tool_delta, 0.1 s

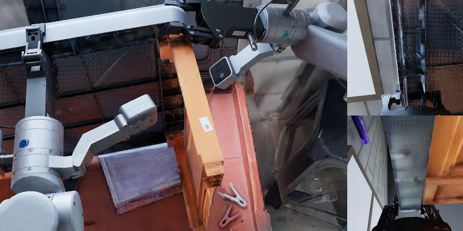R 4 472 397, -93 -32 -17, 19 -3 -98, 34. L -183 480 357, -13 6 99, 2 100 -6, 34. Camera 914, 0 89 45, 100 0 0

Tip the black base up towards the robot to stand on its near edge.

R500507501499499497466 L499493494505499500466
